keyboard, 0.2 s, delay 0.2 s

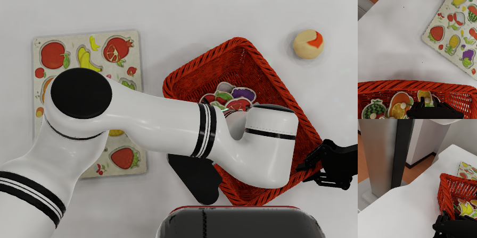R 214 771 34, -72 67 -19, -50 -31 81, 14. L 43 796 132, -10 97 24, -55 -25 79, 24. Camera 851, -2 99 17, 100 2 0

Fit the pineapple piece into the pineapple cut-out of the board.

R> x4 L> a1 f5 w1 x1
